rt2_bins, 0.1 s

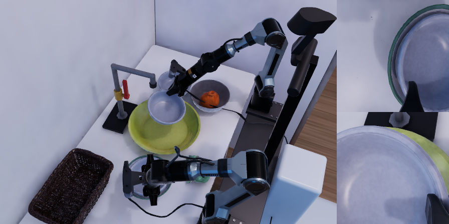R 350 -101 157, 59 35 -73, 33 -93 -18, 7. L 238 320 169, 34 -20 -92, 49 -80 35, 50. Camera -46 754 1186, 27 -57 -78, -90 -43 0

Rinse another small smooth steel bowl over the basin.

0 127 129 131 124 117 136 255 128 128 128 128 128 128 127
